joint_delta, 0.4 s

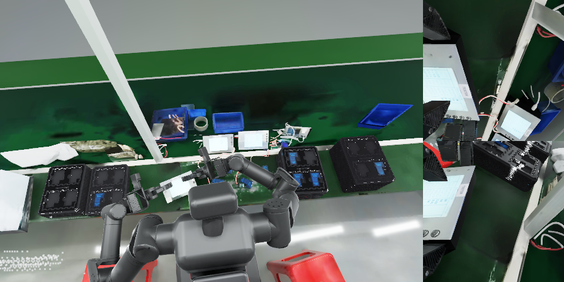R joints -38 -30 55 -102 -101 49 -23, 368 116 116, 10 76 -65, 50 -60 -63, 83. L joints 29 38 25 -125 93 64 11, 327 233 117, 51 -56 -65, -6 -78 62, 83. Camera -118 0 1409, 48 -3 -88, -10 -100 -2

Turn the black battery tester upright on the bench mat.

R511495505488501500506519 L515491500488492501485525
